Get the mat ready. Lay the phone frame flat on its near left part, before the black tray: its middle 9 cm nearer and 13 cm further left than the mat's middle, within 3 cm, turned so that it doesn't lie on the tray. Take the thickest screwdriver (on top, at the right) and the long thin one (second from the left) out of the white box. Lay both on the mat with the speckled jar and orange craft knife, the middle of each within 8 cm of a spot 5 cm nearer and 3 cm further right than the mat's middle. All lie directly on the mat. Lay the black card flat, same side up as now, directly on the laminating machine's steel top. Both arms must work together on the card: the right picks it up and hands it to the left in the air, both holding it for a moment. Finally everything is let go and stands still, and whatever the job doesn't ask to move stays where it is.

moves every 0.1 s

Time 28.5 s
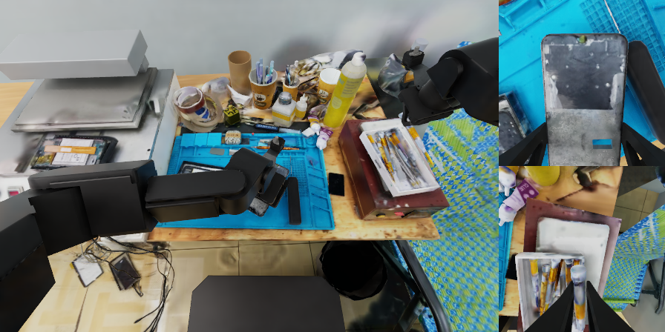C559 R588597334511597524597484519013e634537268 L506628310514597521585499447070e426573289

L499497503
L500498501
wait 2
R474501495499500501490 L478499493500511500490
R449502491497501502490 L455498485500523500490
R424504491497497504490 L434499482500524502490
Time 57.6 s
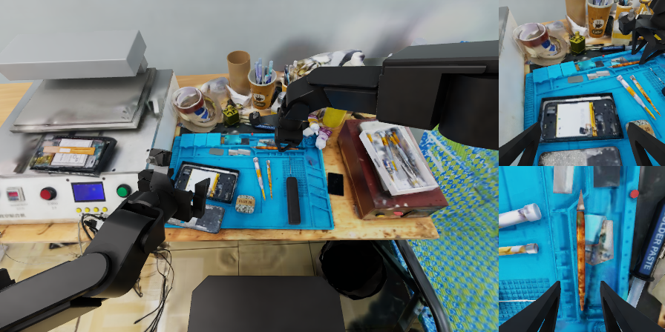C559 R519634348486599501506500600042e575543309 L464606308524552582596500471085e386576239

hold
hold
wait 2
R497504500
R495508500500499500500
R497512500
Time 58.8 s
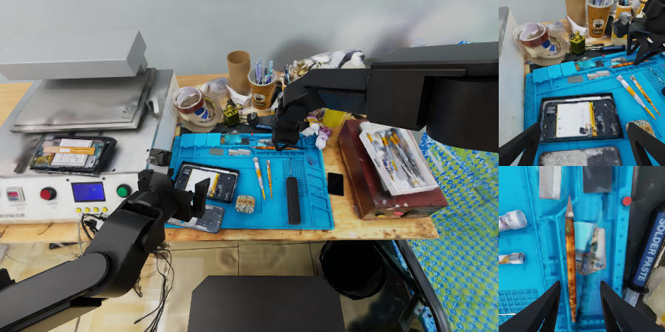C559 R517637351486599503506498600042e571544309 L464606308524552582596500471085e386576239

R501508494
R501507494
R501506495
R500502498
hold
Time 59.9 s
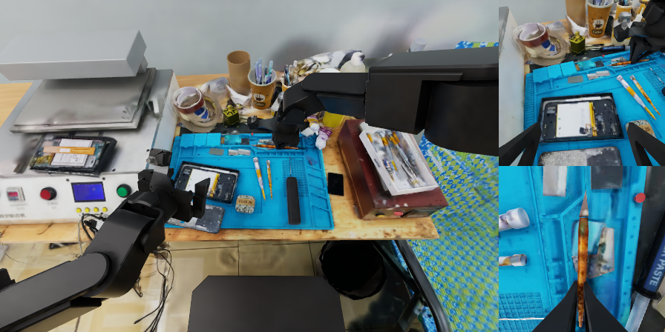C559 R517639349486599502506499600006e571546309 L464606308524552582596500471085e386576239

R500500500500500500495
R500500500500500500495
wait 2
R500496500
R500492500
R500486500
R500480502
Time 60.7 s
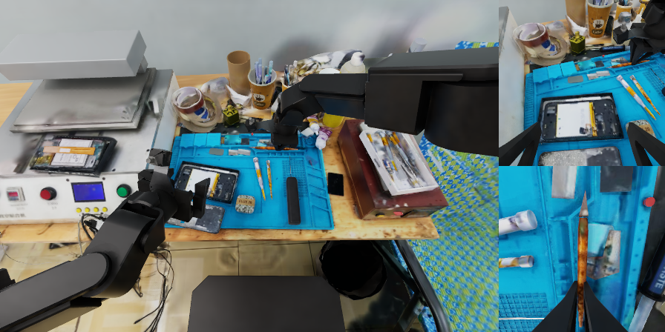C559 R516638347488599501504500600006e571545309 L464606308524552582596500471085e386576239

R502474503
R505468508
R505474510
R504484510
R504492505
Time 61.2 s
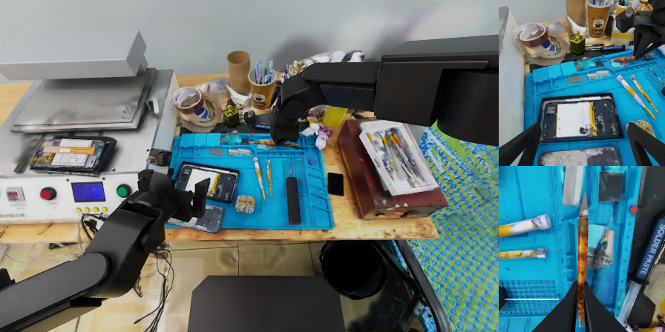C559 R516632347487599501503500600006e574542309 L464606308524552582596500471085e386576239

R505493505
R505493505
R505493506
R505493506
R503494505
R501497502
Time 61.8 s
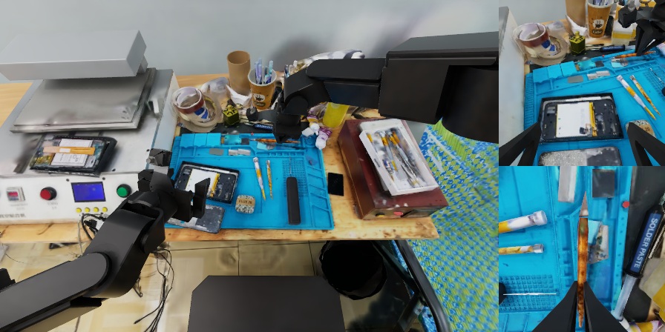C559 R517630348486599501505499600006e576541309 L464606308524552582596500471085e386576239

hold
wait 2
R499499487500514500495
R498499474500527500495
R495502457498527503495
R490510447496527503495
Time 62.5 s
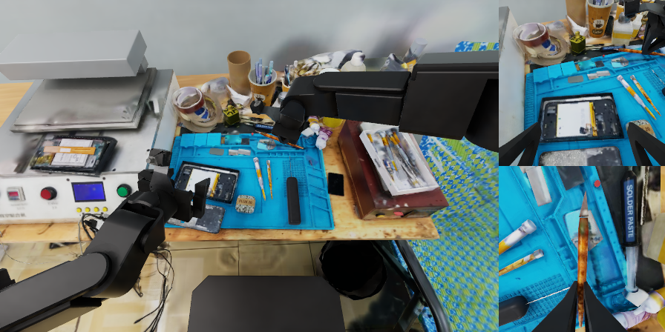C559 R519628344490599510546495589006e585546305 L464606308524552582596500471085e386576239

R486507448496526503495
R486501453498526503495e510537480
R489501455498528503495e505538480
R490504455498529504495
R491504455499527502495
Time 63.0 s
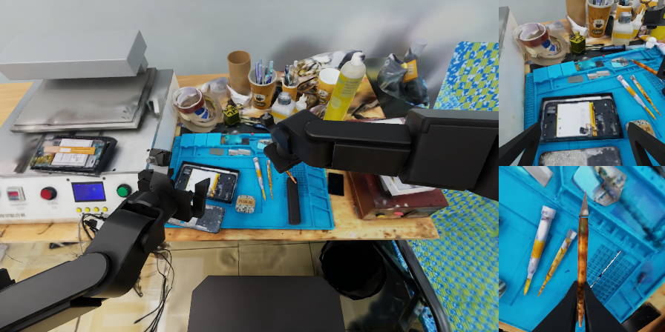C559 R518629326496599514588497547006e588561297 L464606308524552582596500471085e386576239

R487502456499527502495
R482505457499526503495
R477507461499526504495
R482514473499516503495
R486520484499505502495
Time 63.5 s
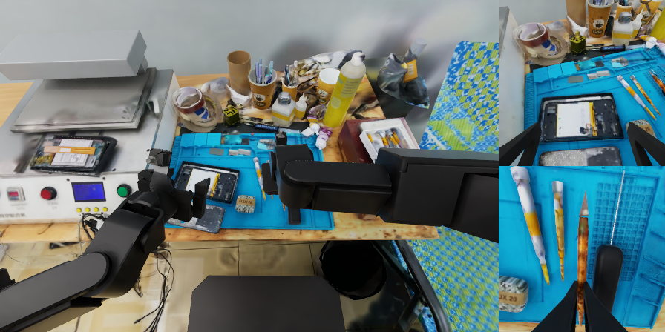C559 R516632311500599515600499505006e582574291 L464606308524552582596500471085e386576239

R493519493
R494518498
R493514498
R493512496
R493508495
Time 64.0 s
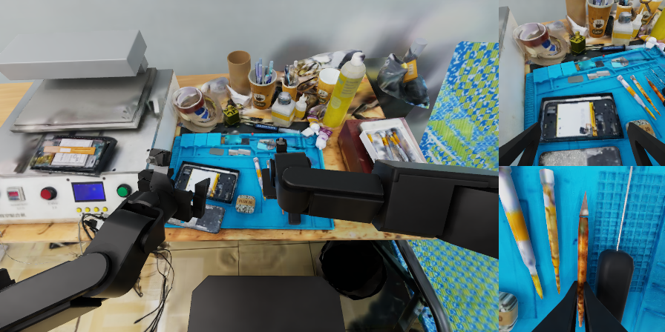C559 R516638311501599515600499503006e581578288 L464606308524552582596500471085e386576239

R492505496
R491503495
R491503495
R492503495
R492503495
R494503496
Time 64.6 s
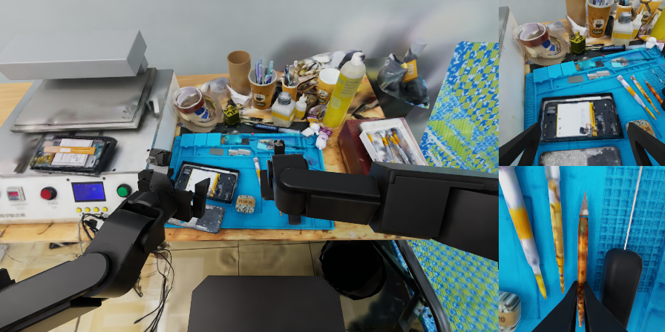C559 R515639311500599514600500504006e580579287 L464606308524552582596500471085e386576239

R497502498
hold
hold
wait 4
R500500500500500500514
R500500500500500500511
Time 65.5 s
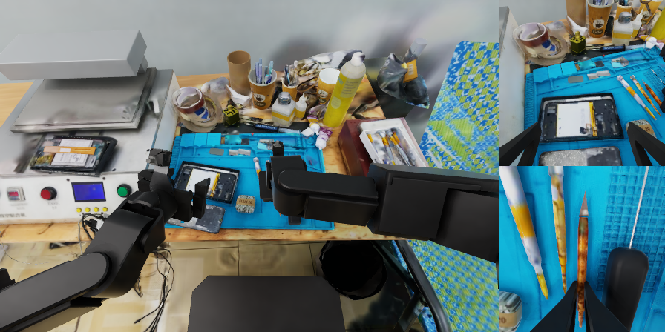C559 R514639310500599514600499504012e580579287 L464606308524552582596500471085e386576239

R500499500500500500508
hold
R500492500
R500484500
R503474503501496500540
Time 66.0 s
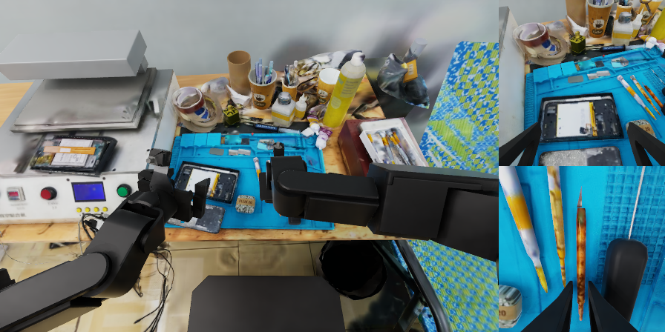C559 R514637308500599512600499504023e581578288 L464606308524552582596500471085e386576239

R508465508501492500540
R521471512499482497540
R535484512497473494540
R547496512495472492530
R548499512495472492514
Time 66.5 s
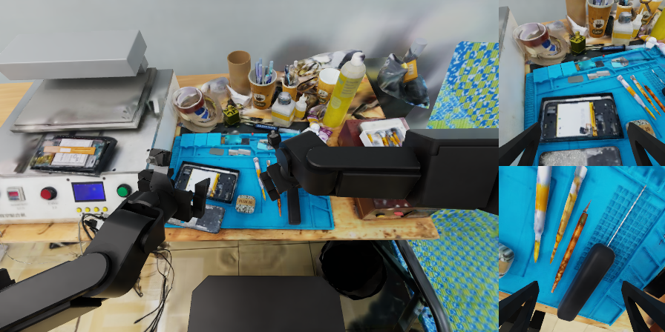C559 R522629311500600506588497547089e591563295 L464606308524552582596500471085e386576239

R548499513495473492500
R547500514495473492500e527455508
R549500517496473492500e522454508
R551499519496474491500
R551502517496476491500
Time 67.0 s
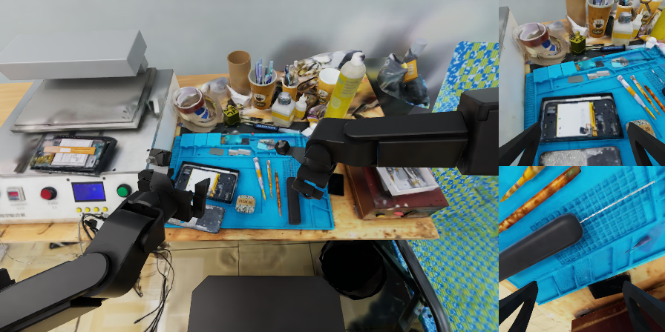C559 R539630314509600498547498588090e601546298 L464606308524552582596500471085e386576239

R551505516496477492500
R541506515497480493500
R533507515498485493500
R520508510500493495500
R512508508501500497500
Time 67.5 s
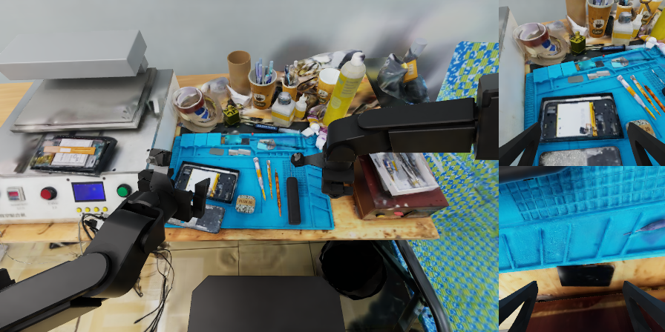C559 R552635318518598496519501598090e602540299 L464606308524552582596500471085e386576239

R504503505
R502500503
R502498502
R502498501
R502498501
R502498501
hold
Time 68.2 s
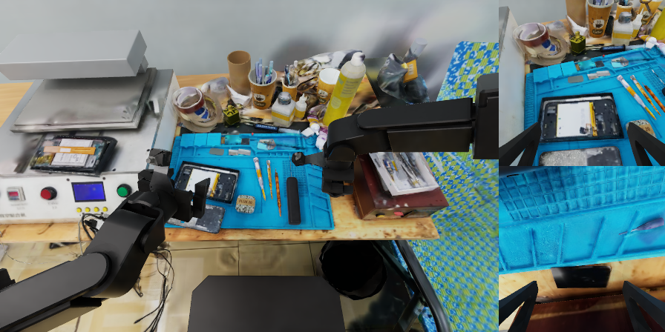C559 R553636318518598496519500598090e602540299 L464606308524552582596500471085e386576239

hold
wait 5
R501502502
R502506502
R502510502
R502512501
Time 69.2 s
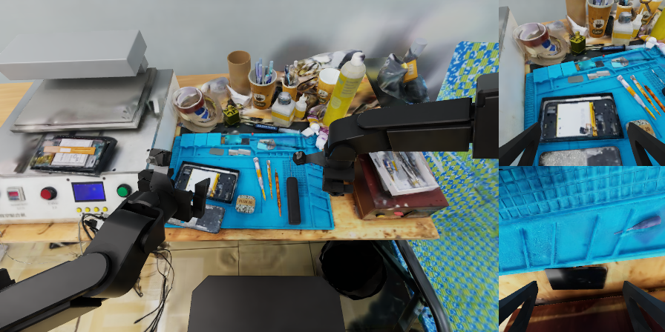C559 R553637320518598497520499598090e602540299 L464606308524552582596500471085e386576239

R500511499
R499511496
R499510494
R499508494
R499506496
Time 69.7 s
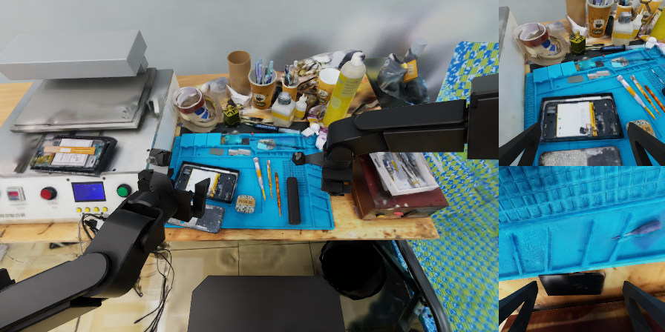C559 R553639320519598497520499598090e601541299 L464606308524552582596500471085e386576239

R500505496
R499504496
R499502498
hold
hold
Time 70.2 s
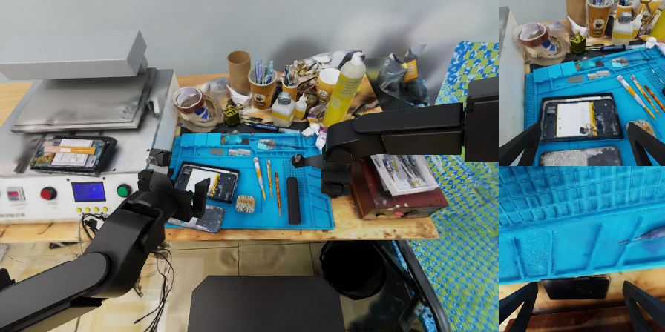C559 R553640320519598497519500598090e600542299 L464606308524552582596500471085e386576239

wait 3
R500500500
R500501500500500500495
R500500500500500500495
R500500500501500500490
R501500500501500500490
R501500500500501500490
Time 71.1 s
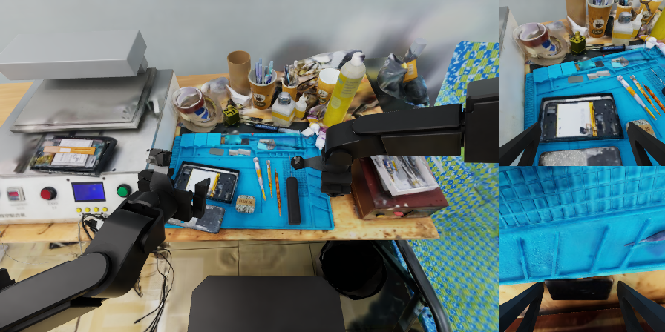C559 R553640319519598497518500598076e600542299 L465606308524552582596500471085e386576239

R502500502500501500490
R502500502501501500490
R502500502500501500490
R503500502500501500490
R503500502500501500490
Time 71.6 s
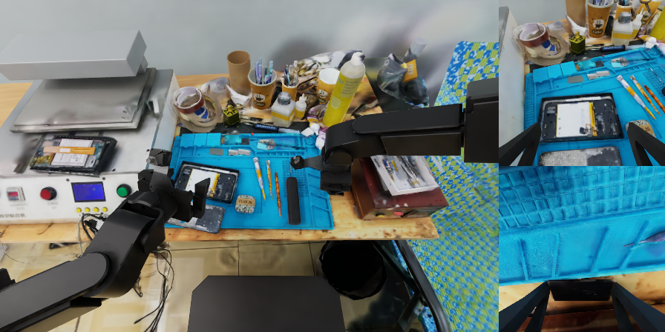C559 R552640319518598497518500598065e600542299 L464606308524552582596500471085e386576239

R503500502500501500495
R503500502500501499495
R503496502500501500495
R503491502500501500505
R500481502
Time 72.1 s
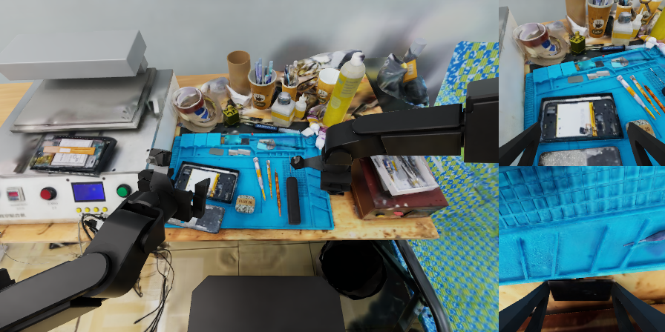C559 R553640319519598496518500598065e600542300 L464606308524552582596500471085e386576239

R495472501
R479460505501504502500
R468453510502508502500
R452458514502516502500
R439465515501524503500
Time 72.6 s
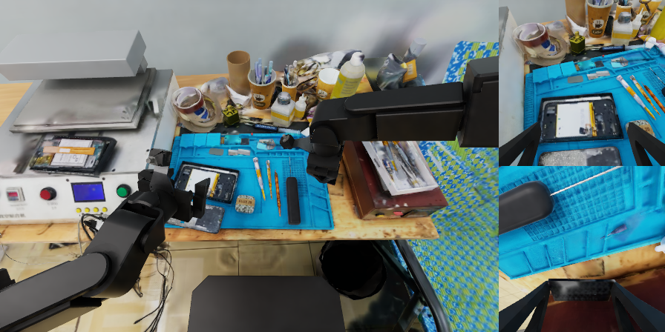C559 R541625321520598492541500591065e596538302 L464606308524552582596500471085e386576239

R434470516501526503500
R441474518501529502500e454490519
R445476518501531502500e452486518
R448473521503529499500
R444474514501531501500 L514497502503494499500
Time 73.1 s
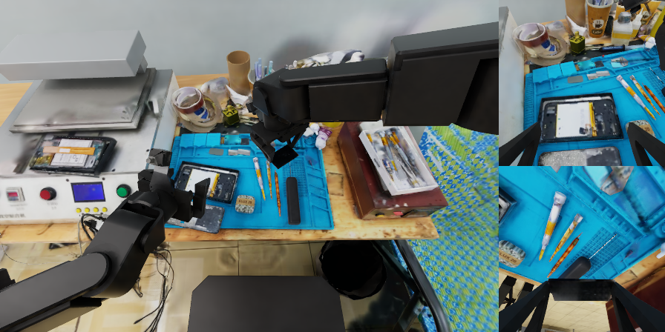C559 R512615328512598484584499554065e573538310 L463605309521551583597503474085e389578239

R442478507500531502500 L527496503507488499500
R445484498499527502500e451495505 L548499500506489494500
R450488491498525502500e454495502 L545501501506488496500
R465490495500518499500 L534501504505489498500
R472490496499513501500 L531503504504492498500e548528499
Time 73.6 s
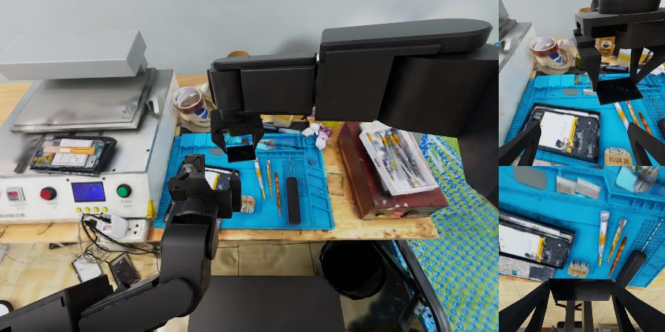C559 R490609327503598481599499511065e552539312 L479602309504540592600501496085e411596241

R481492498499510501500 L521501505504494500500e536519497
R484495496498508501500 L516504501501494499500
R490498495498504501500e492495500 L506503500500496500500
R494498496e497493501 L505504500
R500495502 L501502501
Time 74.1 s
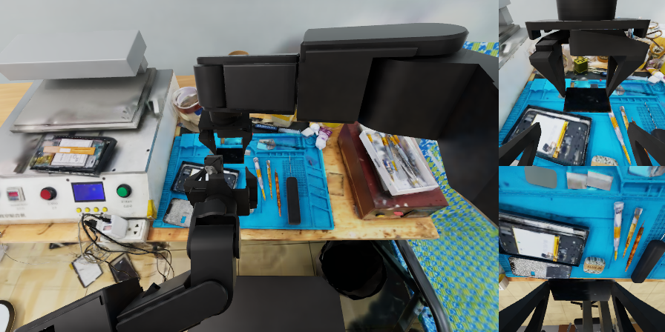C559 R484609325500598478600500501065e547539312 L484602310499537593600501501085e421601240

R500495503 L501502501
R500495503 L501502500
R500495503 L501502500
R500495503 L502501500
R500496502 L502501500
hold
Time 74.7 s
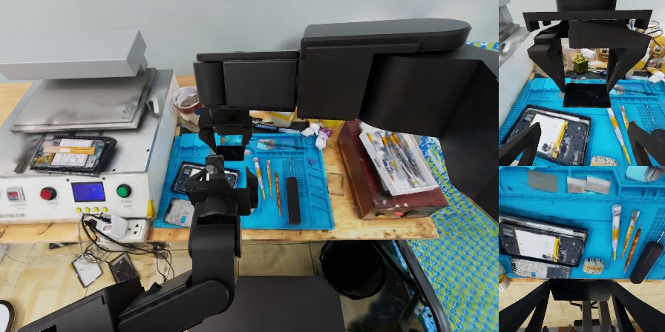C559 R485608326500598480600500501065e547538312 L484603310498537593600501501085e422602240

hold
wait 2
L501502508
L502504516
L502503522
L502499526503500500500
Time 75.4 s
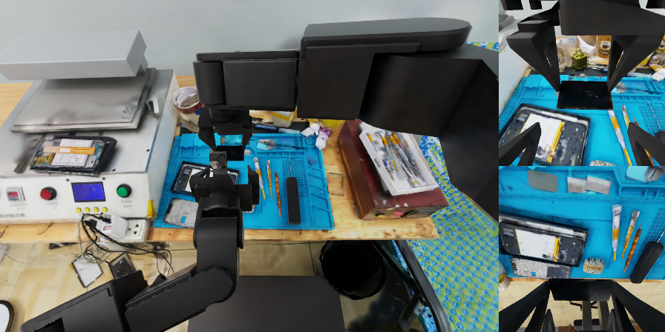C559 R484608326500598479600500501065e547538312 L485607314499540592600500502085e422601243

L500499523
L499500520
L499499517
L500497515
L500496510
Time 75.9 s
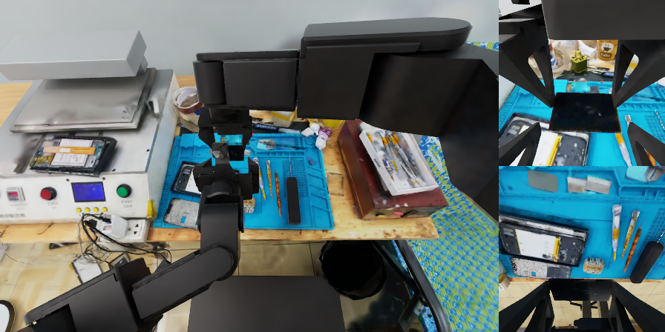C559 R484608326500598479600500501065e547538312 L485609320499539592600500502085e423601246

L500494507
L500494505502500500495
L500493505502500500495
L500494505501500500492
L501494505502500500492
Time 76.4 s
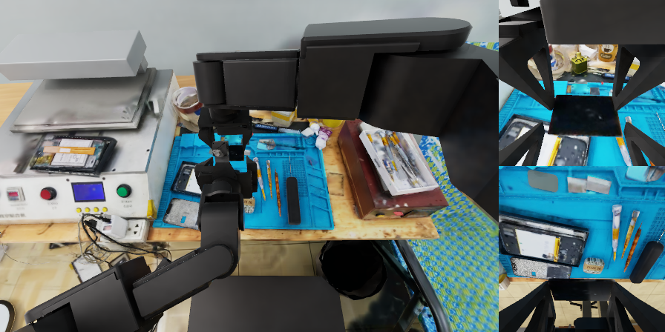C559 R484608326500598479600500501065e547538312 L485608321498538592600500502076e423601247

L501494504502500500492
L500497502501500500492
L500498501500500500492
L500499501500500501492
L501498501501500500492
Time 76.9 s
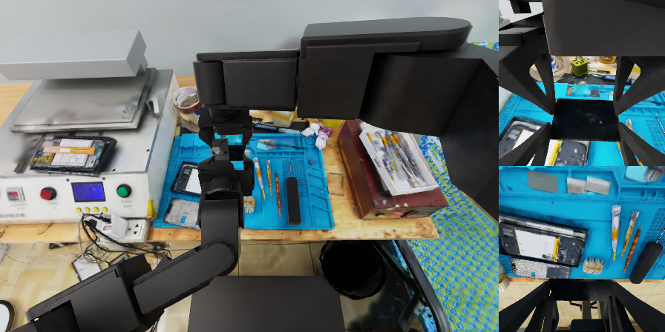C559 R485608326501598480600500501065e547538312 L485608322498538592600500502065e423601247

L501499501501500500492
L501499500500500500495
L501499500500500500506
hold
hold
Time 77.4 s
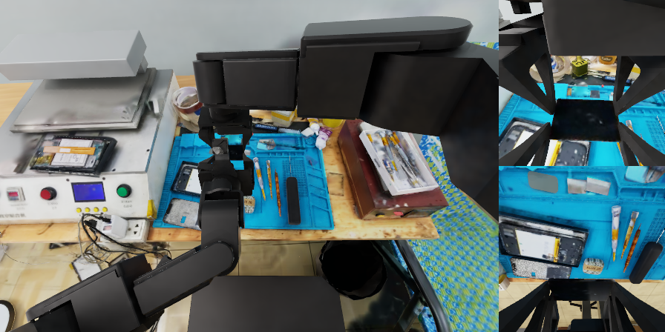C559 R485608327501598480600500501065e547537312 L485608322498538593600500502065e423601247

hold
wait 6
R500500499500500500516
R500499499500500500516
R500499500501500500511
L497502498
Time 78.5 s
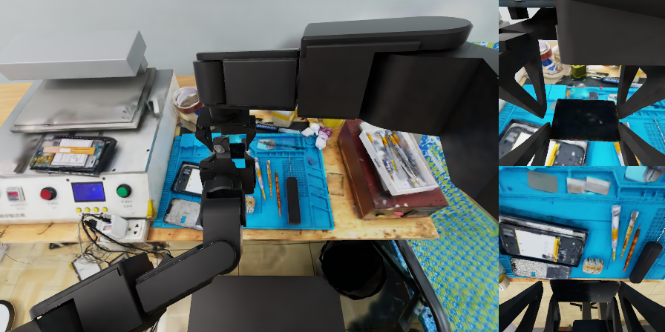C559 R485608326501598480600500501079e547537312 L486607323498537593600499502065e424601248

R499494504 L497503498
R500489508 L497503498
R505482515 L498503498
R509475522e504467506 L499502498
R524480520e518470506 L485500498
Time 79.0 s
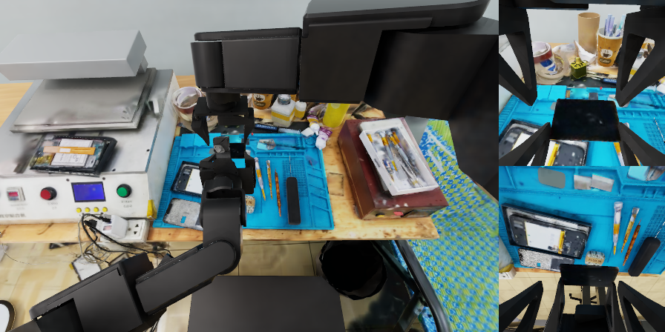C559 R484601328499597477600502503079e548531313 L485607323499537593600499502065e422600247

R541488520504501498500 L471498499498500500500
R549496512 L447495500497500501500
R546496507 L437490501498500500500
R538492504 L431486501499499501500
R537491505 L434487500498499501500
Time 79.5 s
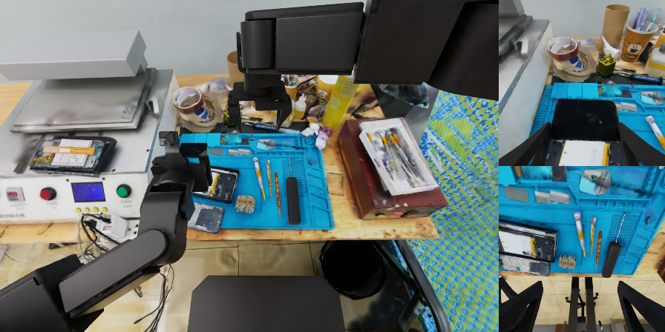C559 R504598333499598479600501502079e564526314 L460606324500543590600499501065e400588241

R532494504 L434486500498499501500e453464470
R527496504e520485498 L432487500e456461467
R514497502e509487499 L435490500499498501500
R509495505502500498500 L439492501498499502500
R505498504 L455501504
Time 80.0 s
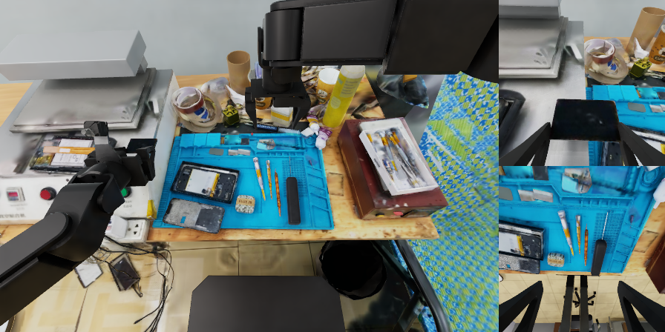C559 R511597333499598478600501502079e571522313 L431602325501545589600498500065e381570229

R504499504 L467513504499498503500
R504498504 L484522502497498501500
R504498504 L492520501
R504498504 L497515501
R504499503 L500514500
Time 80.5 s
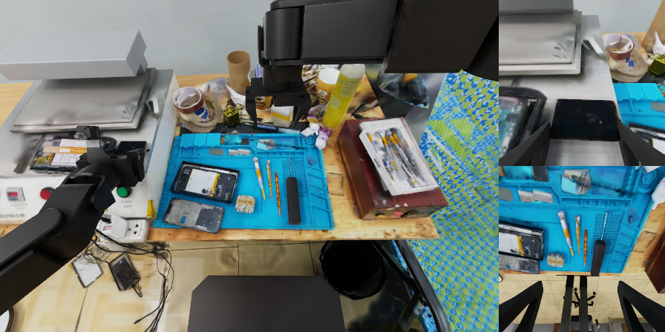C559 R511597333500598479600501502079e571522313 L424607327498546589600501501065e379568228

R503500502 L501509500
R502500502 L501506499
L501503499
L502503499
L502503499
L502503499
L501503499
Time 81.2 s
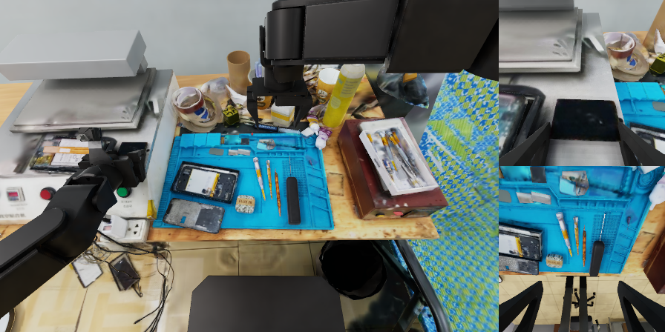C559 R512597334500598479600500502079e571522313 L424609327498546589600501502065e380569228

L500502499
L500502499
hold
hold
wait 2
L500500500500500500515
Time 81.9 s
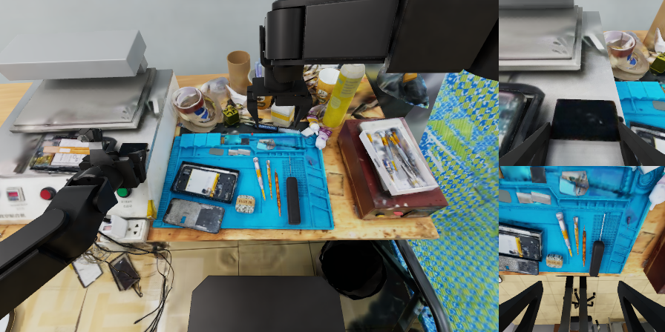C559 R512597334500598479600500502079e571522313 L424609327498547588600501502067e380569227

L500500500500500500515
L500499500500500500509
hold
L500494497
L500489493
L502480484
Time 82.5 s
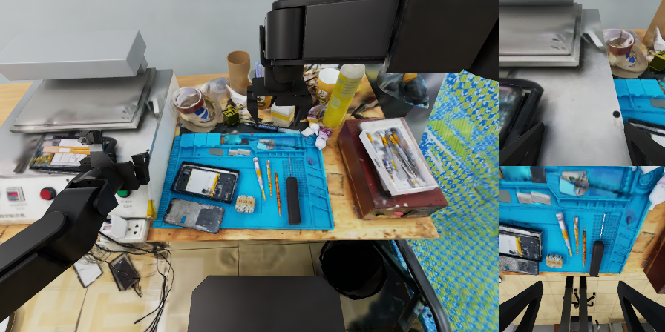C559 R512597334500598479600500502079e571522313 L425609324498548588600500503078e380568226

L502472478
L500467475
L502469473
L503474475
L504479480
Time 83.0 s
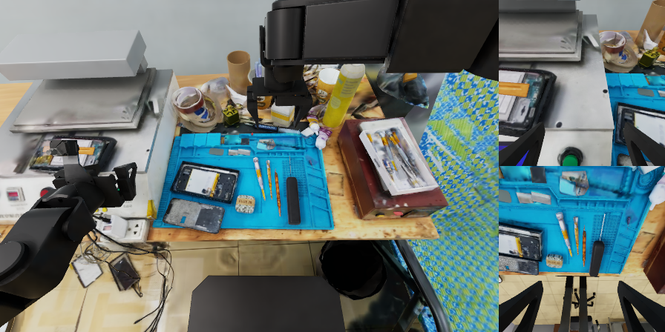C559 R512597334500598479600500502079e571522313 L425600311498548588600500503078e375560220

L502484491
L501489498
L498492502
L498493502
L498493501
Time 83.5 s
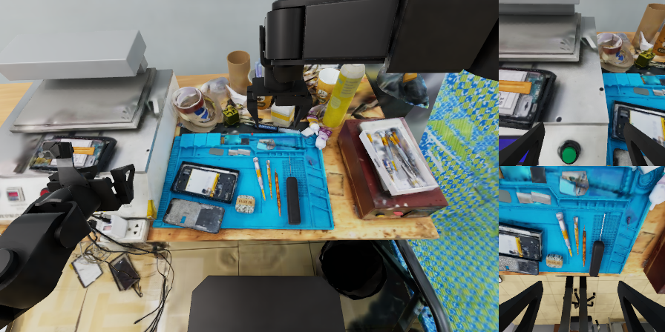C559 R512597334500598479600500502079e571522313 L426598310499548588600499502078e374559218

L498493501
L500495501
L501498500
hold
hold
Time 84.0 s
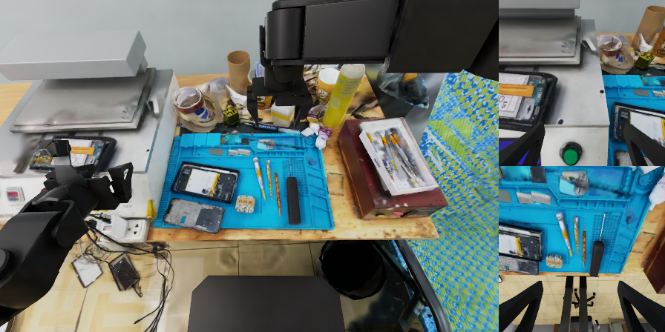C559 R512597334500598479600500502079e571522313 L425597310499547588600500502078e374558219

hold
hold
hold
hold
hold
